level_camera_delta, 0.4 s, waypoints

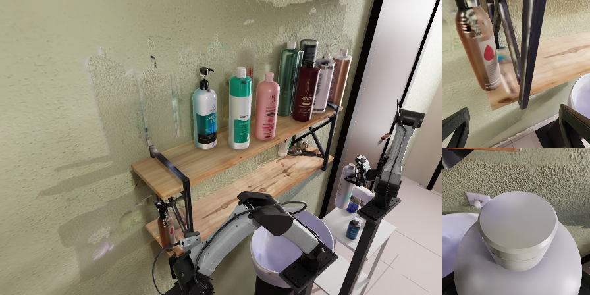R 661 940 1211, -70 46 55, 62 1 79, 68. L -92 780 611, -27 36 89, 95 -4 30, 87. Camera 1325, 0 54 84, 100 -1 0

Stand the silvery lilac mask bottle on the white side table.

R553577555509514510459 L431536522508506504501
